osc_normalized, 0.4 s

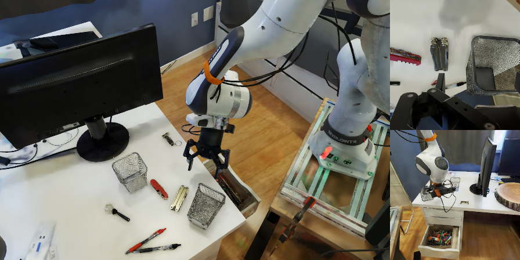R 346 -323 93, 59 15 -79, -22 98 2, 88. Camera 736 -97 877, -53 -35 -77, -55 84 0

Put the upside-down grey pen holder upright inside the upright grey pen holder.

[0.002, 0.001, 0.000, 0.000, 0.000, 0.000, -1.00]
